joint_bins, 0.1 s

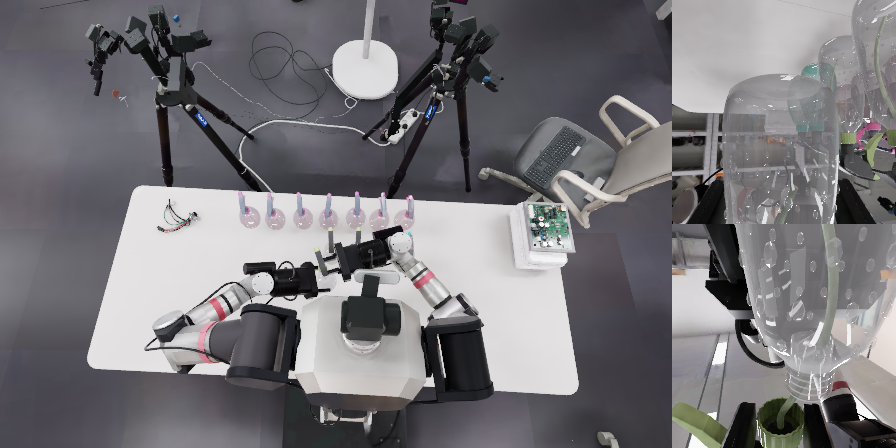R joints -33 -22 31 -92 -114 69 0, 218 100 317, -32 95 2, -95 -32 0, 28. L joints -4 61 -34 -119 102 26 -8, 203 101 197, 21 -83 -52, 97 25 0, 66. Camera -6 52 1386, 32 2 -95, 5 -100 0

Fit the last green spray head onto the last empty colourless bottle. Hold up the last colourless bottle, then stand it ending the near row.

129 127 129 127 128 128 127 0 128 128 128 128 128 128 128 74
